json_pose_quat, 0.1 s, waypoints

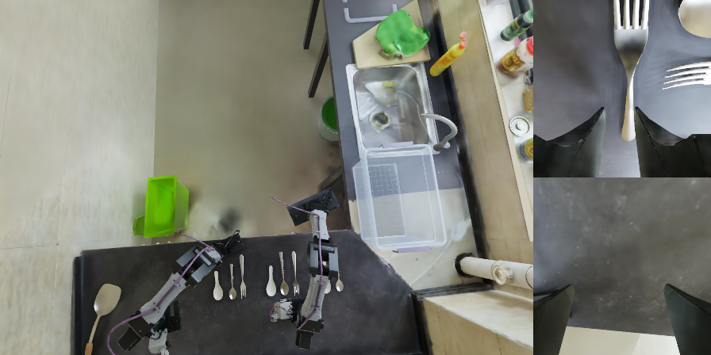R 125 -480 133, 28 -3 -96, -19 -98 -2, 86. L 356 17 21, -4 -11 -99, -93 36 0, 27. Camera -5 -1 1348, -16 7 -99, 41 91 0
{"right": {"position": [0.125, -0.480, 0.133], "rotation": [0.003, 0.985, -0.098, 0.142], "gripper": 0.086}, "left": {"position": [0.356, 0.017, 0.021], "rotation": [0.048, 0.565, -0.823, 0.032], "gripper": 0.027}}

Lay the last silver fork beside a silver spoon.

{"right": {"position": [0.124, -0.479, 0.132], "rotation": [0.004, 0.986, -0.093, 0.139], "gripper": 0.087}, "left": {"position": [0.346, 0.020, 0.012], "rotation": [0.040, 0.569, -0.821, 0.020], "gripper": 0.026}}
